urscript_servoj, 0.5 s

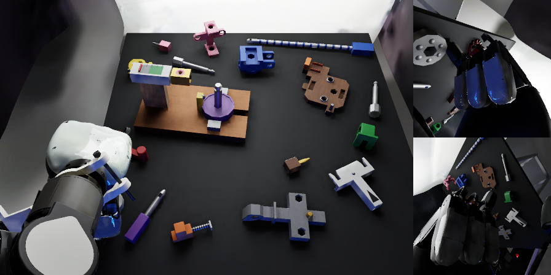R joints 5 -30 63 -132 47 16, 438 -319 183, 0 0 -100, -56 -83 0, 62, tips 39 115 69, 42 29 76, 23 74 4, 38 72 -9, 49 71 -26. L joints 48 -61 37 104 71 -47, 343 192 15, 1 -26 -97, 100 5 0, 43, tips 33 -106 76, 34 -37 78, 17 -76 7, 31 -76 -4, 42 -80 -24. Camera 138 46 463, 56 0 -83, -4 -100 -3
servoj([0.0870, -0.5260, 1.0918, -2.3051, 0.8183, 0.2843]) # right
rq_move(88) # right
set_thumb([0.039, 0.115, 0.069]) # right
set_index([0.042, 0.029, 0.076]) # right
set_middle([0.023, 0.074, 0.004]) # right
set_ring([0.038, 0.072, -0.009]) # right
set_little([0.049, 0.071, -0.026]) # right
servoj([0.8408, -1.0631, 0.6491, 1.8141, 1.2325, -0.8161]) # left
rq_move(139) # left
set_thumb([0.033, -0.106, 0.076]) # left
set_index([0.034, -0.037, 0.078]) # left
set_middle([0.017, -0.076, 0.007]) # left
set_ring([0.031, -0.076, -0.004]) # left
set_little([0.042, -0.080, -0.024]) # left

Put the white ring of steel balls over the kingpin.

rq_move(76) # right
servoj([0.8382, -1.0719, 0.6553, 1.8124, 1.2360, -0.8095]) # left
rq_move(255) # left
